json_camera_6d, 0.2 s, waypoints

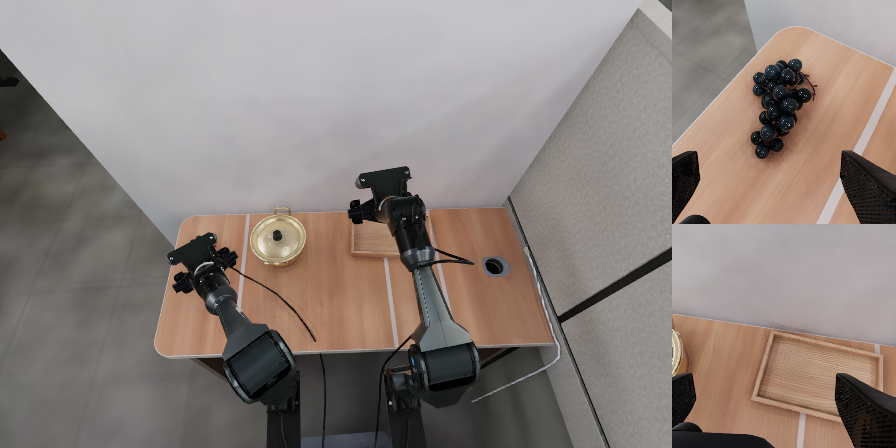R 98 -44 853, -11 -12 99, 98 -16 10, 94. L -349 113 933, -39 -3 92, 80 -49 33, 94. Camera 981, 0 -55 -84
{"right": {"position": [0.098, -0.044, 0.853], "rotation": [-0.142, -0.981, -0.133, 0.983, -0.156, 0.096], "gripper": 0.094}, "left": {"position": [-0.349, 0.113, 0.933], "rotation": [-0.445, -0.869, -0.215, 0.805, -0.494, 0.330], "gripper": 0.094}}

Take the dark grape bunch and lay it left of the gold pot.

{"done": true}
